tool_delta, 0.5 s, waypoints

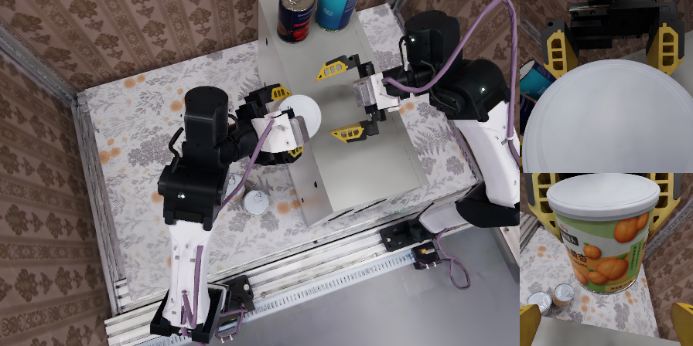R 125 554 266, -93 34 -16, -31 -43 85, 93. L 55 537 232, 80 36 49, 31 44 -84, 75. Camera 1006, 0 97 24, 100 0 0

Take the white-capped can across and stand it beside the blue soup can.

R508511522495495499501 L502501500500502501459
